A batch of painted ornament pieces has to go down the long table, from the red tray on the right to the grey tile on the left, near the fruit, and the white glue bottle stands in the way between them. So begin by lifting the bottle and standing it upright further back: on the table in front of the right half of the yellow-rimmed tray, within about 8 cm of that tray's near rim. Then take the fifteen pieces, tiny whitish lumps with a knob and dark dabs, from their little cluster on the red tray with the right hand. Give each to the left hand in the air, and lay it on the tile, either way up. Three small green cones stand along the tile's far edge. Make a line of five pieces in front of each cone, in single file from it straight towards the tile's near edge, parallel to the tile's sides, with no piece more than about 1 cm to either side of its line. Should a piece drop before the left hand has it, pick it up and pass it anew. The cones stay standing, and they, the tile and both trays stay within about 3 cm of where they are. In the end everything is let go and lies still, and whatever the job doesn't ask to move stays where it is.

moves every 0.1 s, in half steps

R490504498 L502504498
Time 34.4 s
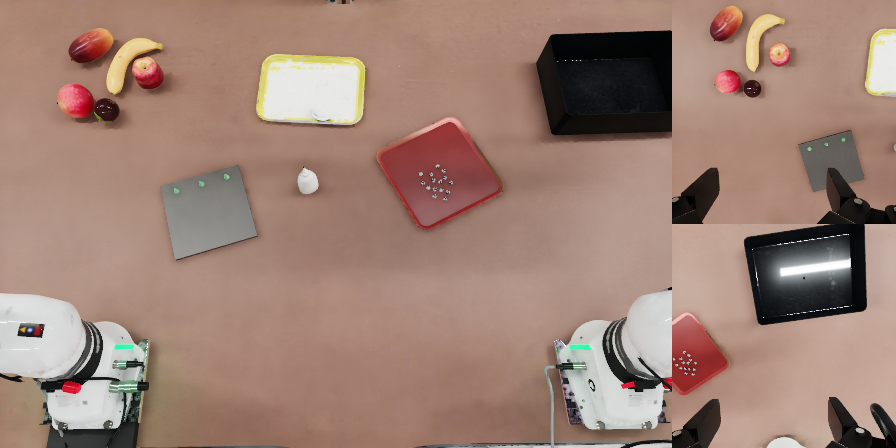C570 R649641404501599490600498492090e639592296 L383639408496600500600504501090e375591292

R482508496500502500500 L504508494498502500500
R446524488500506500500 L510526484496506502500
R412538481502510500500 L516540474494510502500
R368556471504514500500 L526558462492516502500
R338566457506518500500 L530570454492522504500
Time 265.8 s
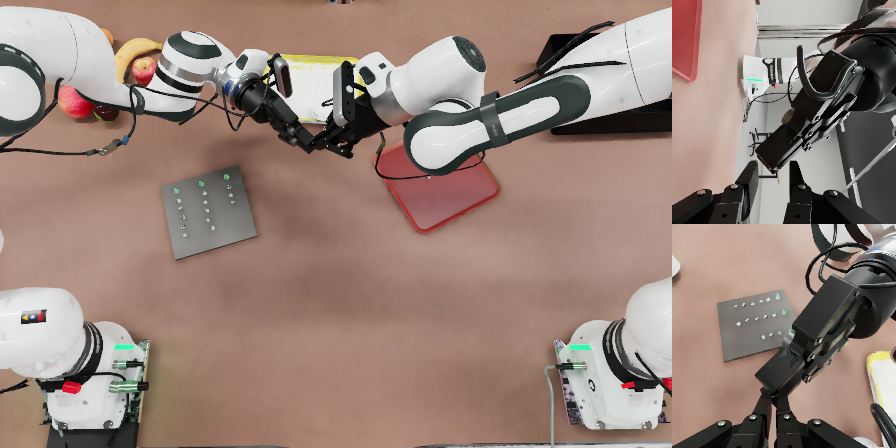C570 R488712372430571499498499600008e629617334 L486710370572500431500400500029e375636347

hold
hold
hold
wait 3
L502498500500502500470
L502498500500502500470
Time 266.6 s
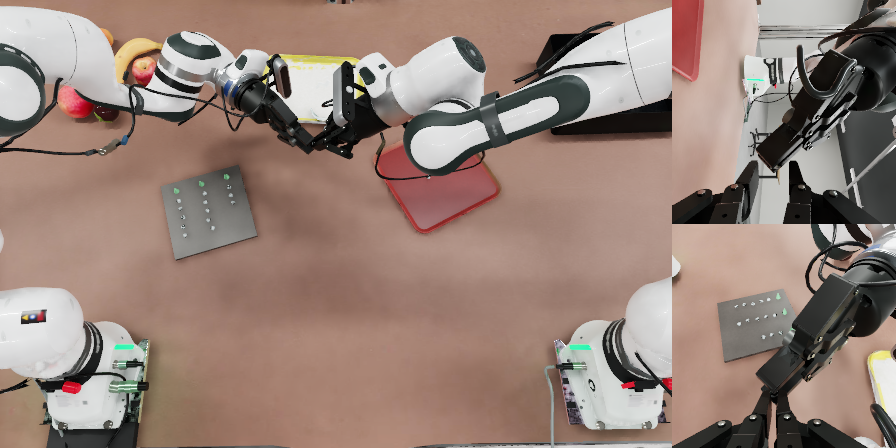C570 R488712372430571499498500600008e629617335 L486710370572500431500400500022e375636346

R498498502 L502498500500502500471
R498498504 L502498500500502500485
R498498502 L502498500500502500491
R498498502 L502498500500502500491
R498498502 L498498500500502500491
R498498502 L496498500
R498498502500500500514 L494498500
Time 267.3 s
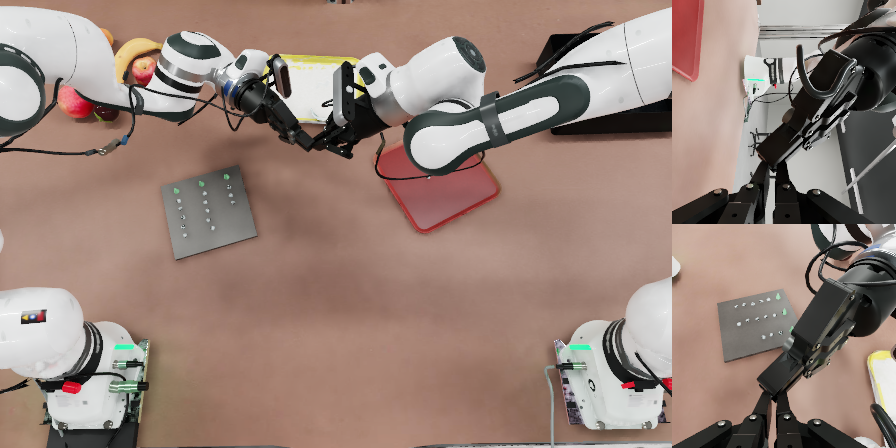C570 R488712372430571499498500600008e629617335 L486710370572500431500400500010e375636346

R498498502 L494498500
L494500500
R498500500500500500490 L494500500500502500492
R500502496 L494500500500502500492
R500504494 L494500500500500500492
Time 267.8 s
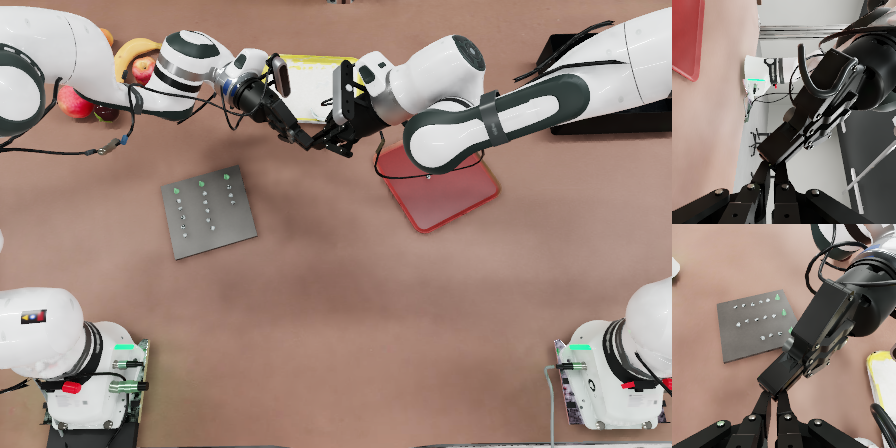C570 R488712373430571499498500600009e629617335 L486710371572500431500400500008e375636346

R500500500500500500513
R502500500500500500514
R516504500500500500513 L486504496
R530508500 L474506494
R566520502502500486500 L448518488506504512492
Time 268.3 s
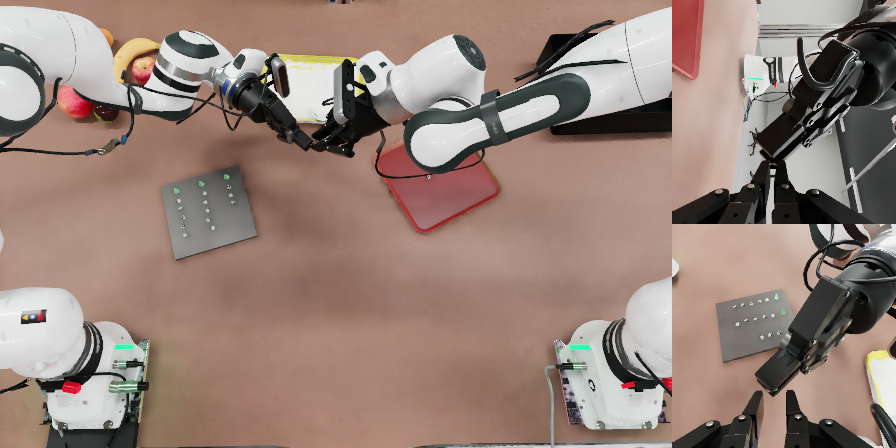C570 R489712373430571499498500600022e629618335 L485710370572500431500400500008e375636346

R600532503502498476500 L426530480512508522492
R636544501504496450500 L406540469522514542492
R660548501508494430500 L398544463528518558492
R676550505515494410500 L396546457536522574492
R680546511519496398500 L400552457541522584492
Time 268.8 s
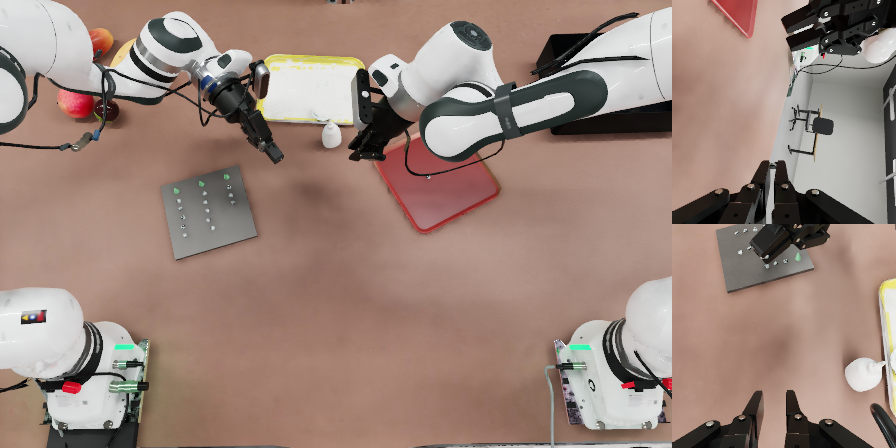C570 R511724373457590493494505600022e630611328 L467719366558529424527405484008e375625340

R674540519521498394500 L406556455545524588492
R664532523521496396500 L406560453547524590492
R656542527519496400500 L406568453547524588492
R652558529515496402500 L404574455547524588492
R638576529513496404500 L406586457547522586492
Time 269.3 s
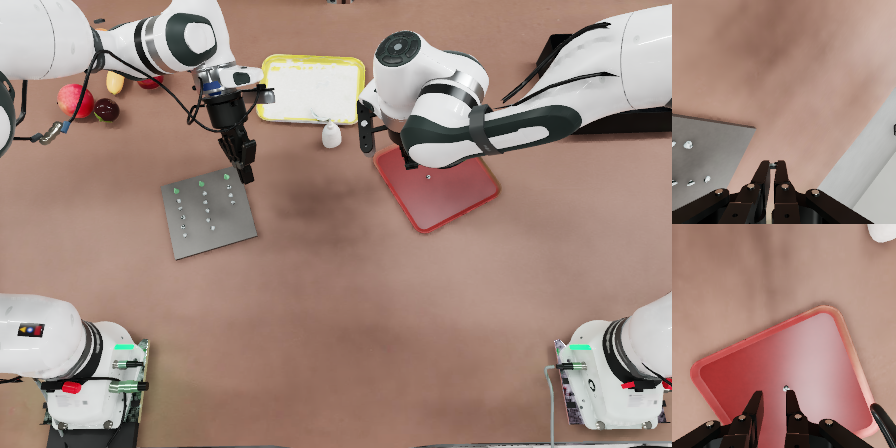C570 R542733374523597502492500600022e615608320 L449729358513572432566442451008e386609325

R618590527509496406500 L412594461547522584492
R580592522507496416500 L428594468544522576492
R550586522506498426500 L444590474540520570492
R522564522506498448500 L466576486532516554492
R508542524504498464500 L484564496526510538492
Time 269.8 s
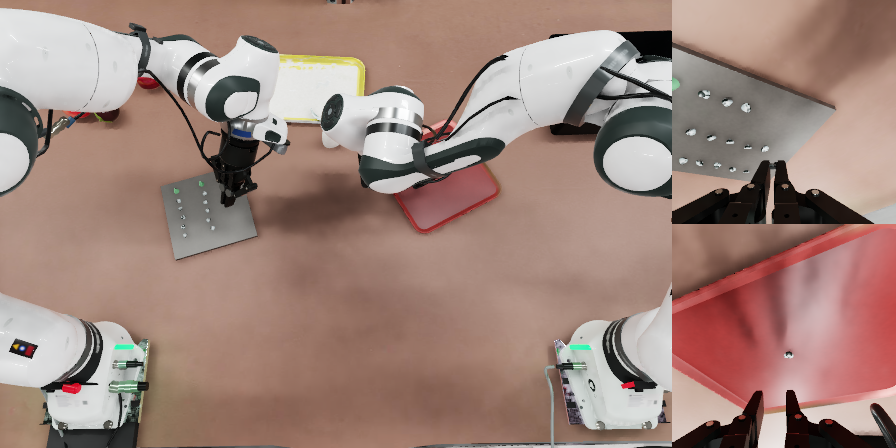C570 R556749374566575506490501599022e598625329 L437742352466582454572491432008e396607319

R504516524504498482500 L496552504516504522492
R506494524504500490500 L500544508508500510492
R508484522504500494500 L500536510
R510480518504498496500 L502532512
R508484514504496496500 L506528510
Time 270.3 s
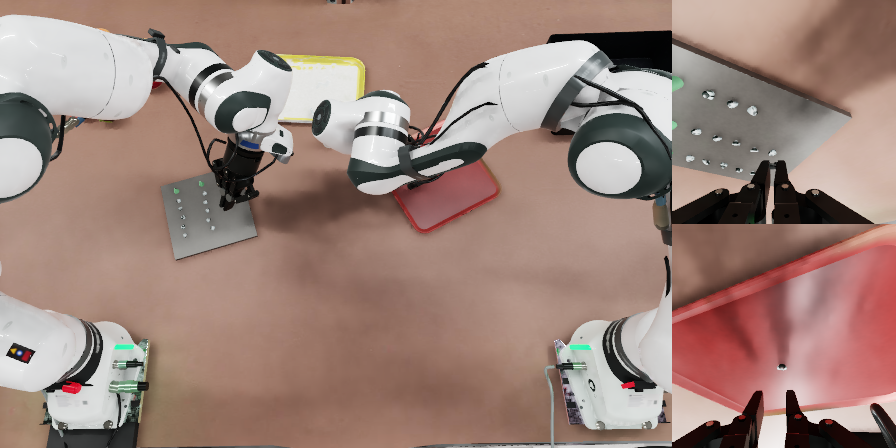C570 R556751376569572505491502600022e594631330 L436745352460581458572499430008e398608319

R510488510504496496500 L508526508
R510488508 L510526508
R506490506 L510526508
R504492504 L510524506
R504494502 L508518504
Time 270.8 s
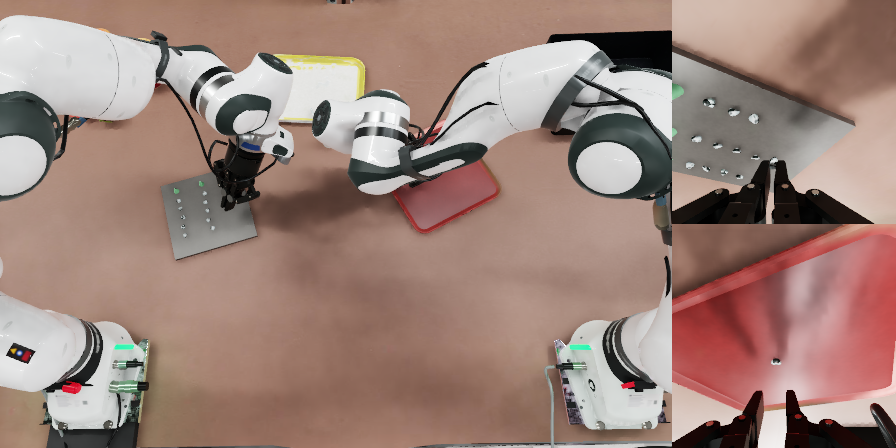C570 R556750378570571507490500599022e594631330 L436748352460582459572500431008e399609320

R502494500 L508510502
R502496498 L506502502
R504498498 L504496502
R504500498 L502494500
R504502496 L500494498
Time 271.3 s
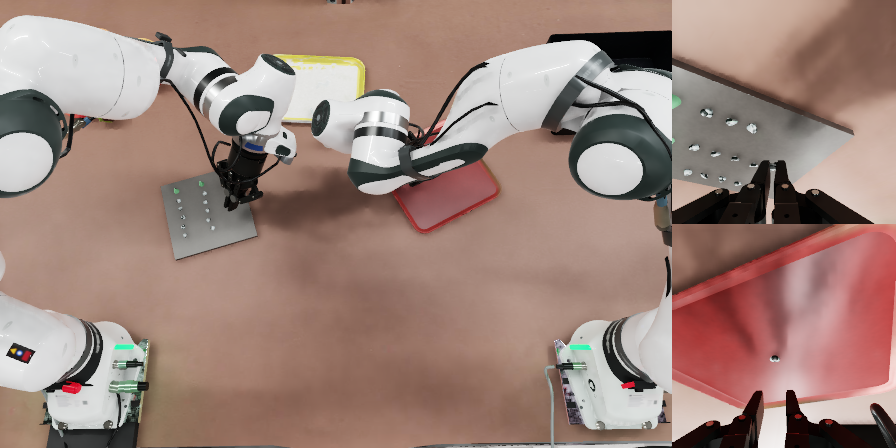C570 R556749378570571508489500599022e594631330 L437749353461582459572500431008e399610321

R504502498 L496494496
L496496498
L494496498
L494496498
L494496498
L494496498
L494496498
L496496498
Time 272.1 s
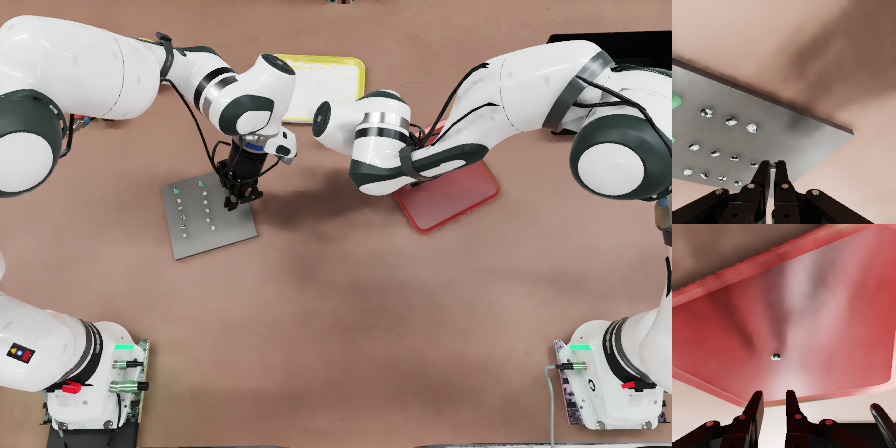C570 R557749377571570508489500599022e594631330 L437749353460582459572500431008e399610321

L496496498
L498496498
R498506500 L498500498
R498508500 L500502498
R498518500 L500510498
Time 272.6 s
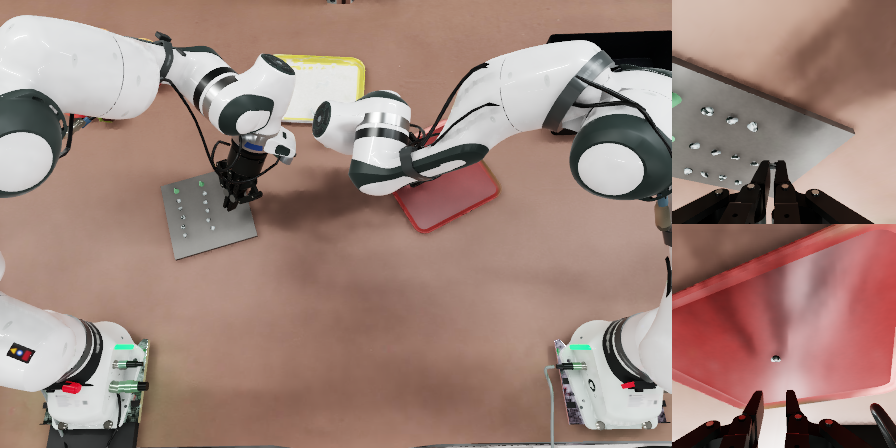C570 R557750377570571508489500599022e594631330 L437749353460582458572500431008e399610322

R498528500498500500500 L500520498
R496536502 L500528498
R494542502496500498500 L500536498
R492540502 L504538498
R490536504 L506540500
